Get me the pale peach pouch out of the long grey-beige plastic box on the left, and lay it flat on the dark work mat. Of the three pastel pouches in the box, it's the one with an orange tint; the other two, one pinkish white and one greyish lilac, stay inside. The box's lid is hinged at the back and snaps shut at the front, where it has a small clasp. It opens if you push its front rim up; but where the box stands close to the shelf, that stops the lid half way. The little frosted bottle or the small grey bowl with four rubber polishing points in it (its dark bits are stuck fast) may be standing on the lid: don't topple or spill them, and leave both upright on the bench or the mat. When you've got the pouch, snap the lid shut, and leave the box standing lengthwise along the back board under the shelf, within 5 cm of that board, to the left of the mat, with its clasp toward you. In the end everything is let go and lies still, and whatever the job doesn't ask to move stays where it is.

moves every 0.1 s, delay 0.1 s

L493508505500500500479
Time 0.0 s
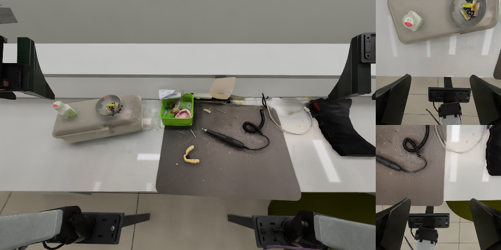C561 R587568304501587549600500499087 L408566303496589546600504500087

L485516510501500500479
L469533520502501499488
L458543530504502499500
L457547538506504499500
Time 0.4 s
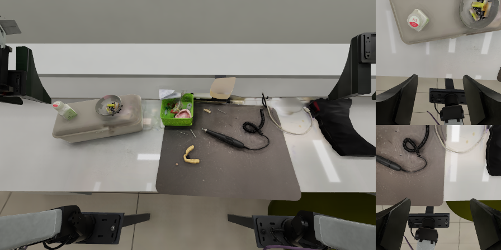C561 R587568304501587549600500499087 L399576305495590543600503505066

L461548544507506499500
L475538541508507500500
L485528535508507501500
L494512525508506501500
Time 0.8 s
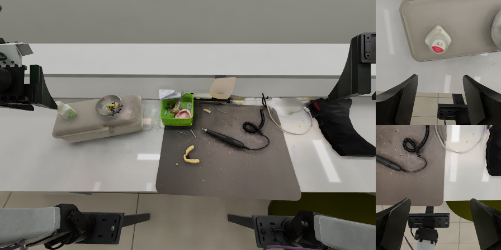C561 R587568304501587549600500499087 L389592314497590544600501504066

L498503517507505501500
L500500511505504500500
L501501506503503499500
L502501504502503499500
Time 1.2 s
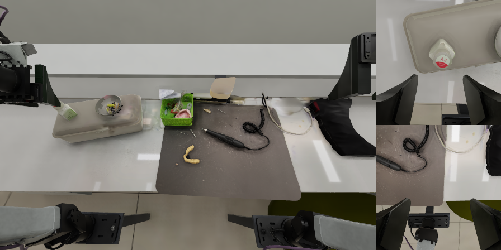C561 R587568304501587549600500499087 L388592317497588548600503502066

L502502503501503499500
L501502502
L501501502
hold
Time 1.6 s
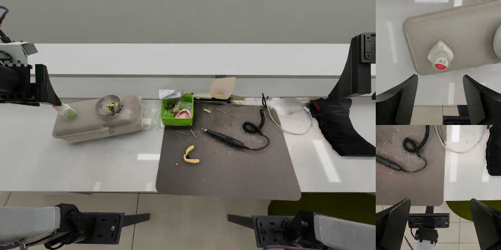C561 R587568304501587549600500499087 L389592318498587549600502500066

hold
hold
hold
hold
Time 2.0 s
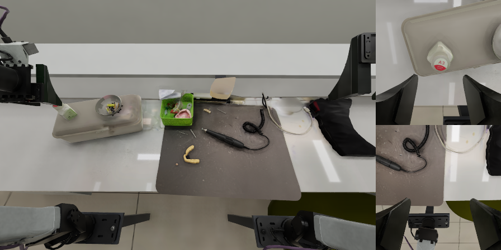C561 R587568304501587549600500499087 L389593318499587549600502499066

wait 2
L500505502
L500510505
L501519506
L501525507
L501524507
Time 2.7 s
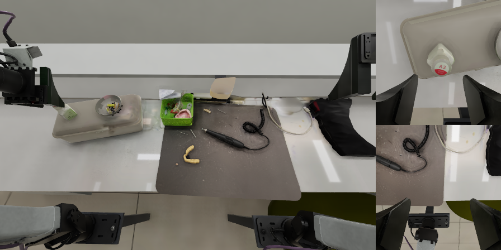C561 R587568304501587549600500499087 L389598318499588548600501499066

L500519507
L500509507
L500503506
L501499505
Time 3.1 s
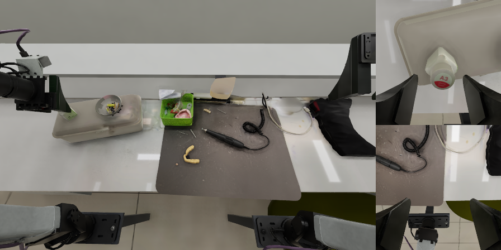C561 R587568304501587549600500499087 L388603319499588548600501499066

L502499503
L502500502
L502500501
L502500501
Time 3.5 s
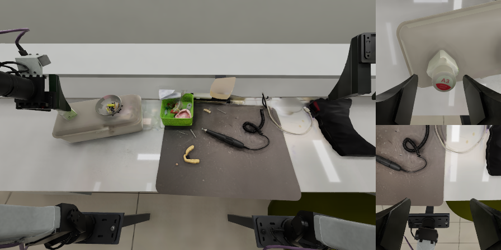C561 R587568304501587549600500499087 L388603320499587549600502499066

L502500500
hold
hold
hold
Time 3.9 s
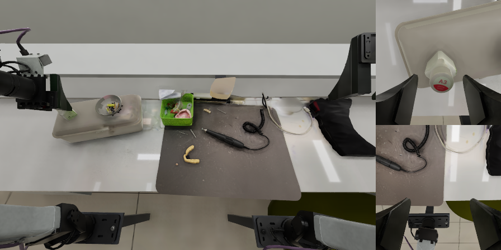C561 R587568304501587549600500499087 L389603320499587549600501499066

L499500500500499501460
L500500500500500501460
L500500500500500500465
L499500499500500500480
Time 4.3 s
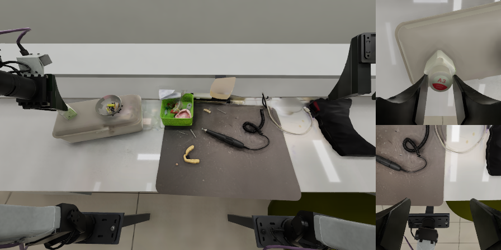C561 R587568304501587549600500499087 L389603320499587549600501500035

L499500499500500500481
L499500499500500501481
L499493497
L499485494
L499478492
L500471490
L500475490500500500486
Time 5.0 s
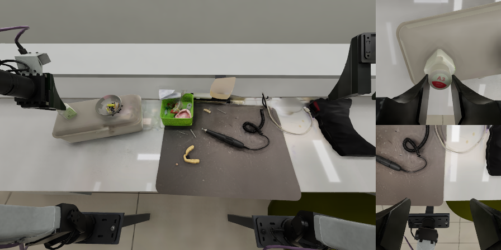C561 R587568304501587549600500499087 L389601320498588548600502500030

L499478492501500500486
L499481493501500500486
L500482495
L499481496
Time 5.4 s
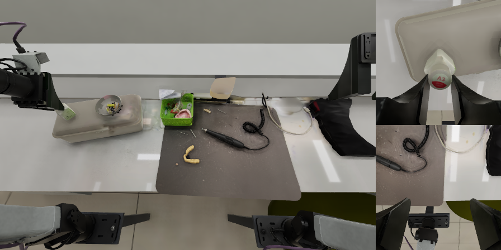C561 R587568304501587549600500499087 L389600318499588547600501500030

L499481497503501501490
L499483498503501501490
L499488497
L499493498
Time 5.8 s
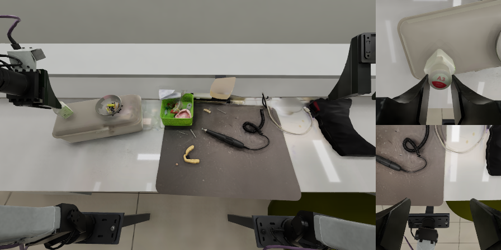C561 R587568304501587549600500499087 L389596318498588548600502500030

L499498499
hold
hold
L501500502
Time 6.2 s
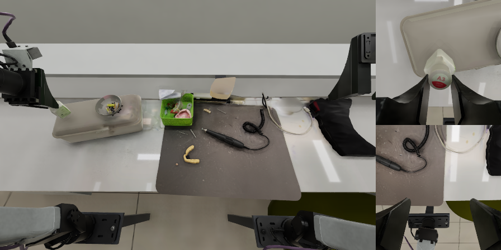C561 R587568304501587549600500499087 L389595317498587549600502500030

hold
hold
hold
hold
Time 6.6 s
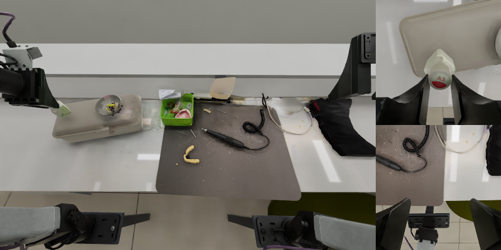C561 R587568304501587549600500499087 L389595318499587549600502499030

L491500495
L483500490
L464499477
L451499466
L444499459
